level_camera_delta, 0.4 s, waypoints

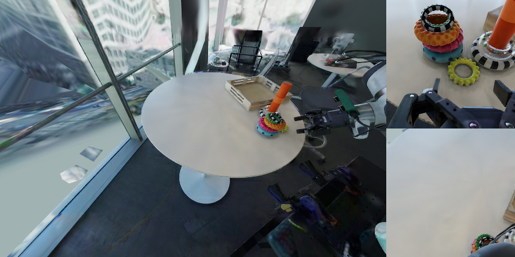R 493 428 438, -75 58 31, 38 0 92, 88. Camera 466, 1 72 69, 100 -2 0

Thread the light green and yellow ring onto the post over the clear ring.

R479514510500500500487
